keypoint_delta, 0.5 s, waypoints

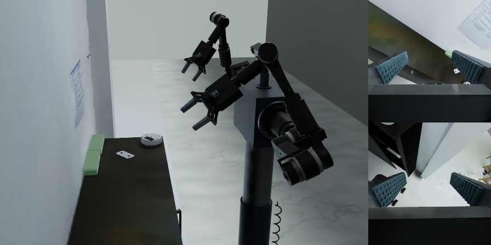R 20 565 2269, -56 82 -14, -62 -29 73, 84. L 11 504 1403, -79 60 -12, -43 -41 81, 84. Base. Head 0 24. Camera 793, 0 34 94, 100 0 0

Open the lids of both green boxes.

R500500500 L500500500 B525493501
